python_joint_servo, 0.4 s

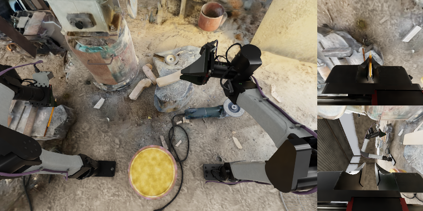R joints 9 94 63 30 -72 91, 340 -82 301, 15 99 0, -1 0 -100, 30. L joints 37 99 80 -55 10 38, 287 519 100, 32 3 -95, -3 -100 -4, 6. Camera 66 -3 704, 35 2 -94, 3 -100 -1
right.servo_j([0.151, 1.635, 1.107, 0.530, -1.263, 1.581])
right.gripper.move(0.030)
left.servo_j([0.652, 1.733, 1.404, -0.961, 0.170, 0.664])
left.gripper.move(0.006)

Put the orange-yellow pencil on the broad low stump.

left.servo_j([0.659, 1.748, 1.392, -1.001, 0.155, 0.653])
left.gripper.move(0.000)
